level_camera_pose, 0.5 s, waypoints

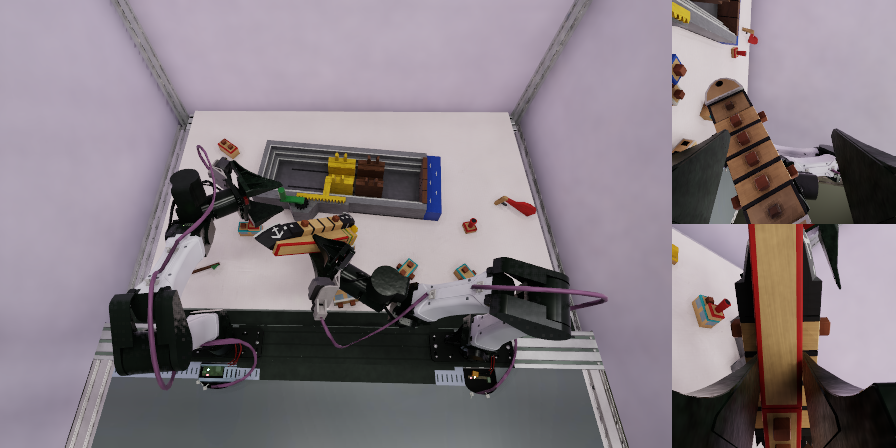R -62 723 342, -85 -12 51, 38 -81 45, 31. L -151 705 461, 84 15 52, 11 -99 11, 85. Camera 935, -1 88 48, 100 2 0
R485681335415488551538419545031 L462676365584515552511401511085

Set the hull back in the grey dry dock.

R484679334414487550539420545000 L472679359585541532527413540085
